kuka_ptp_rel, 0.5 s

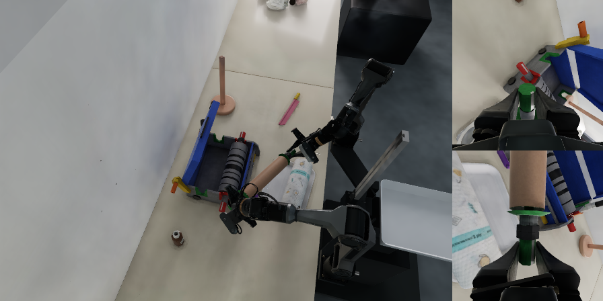R joints 63 76 -35 -55 38 40, 222 -102 136, 62 13 -77, 72 -49 49, 23. L joints -5 94 -72 -25 49 -44, 398 211 193, 40 -33 -86, 70 -49 52, 23. Camera 316 639 1234, 13 -52 -84, -97 -25 0

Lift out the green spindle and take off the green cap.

R: PTP_REL {A1 8.67, A2 1.94, A3 -0.76, A4 0.40, A5 6.00, A6 9.58}
R: GRIP(0.0)
L: PTP_REL {A1 0.14, A2 -0.84, A3 0.28, A4 0.10, A5 1.48, A6 2.89}
L: GRIP(0.0)
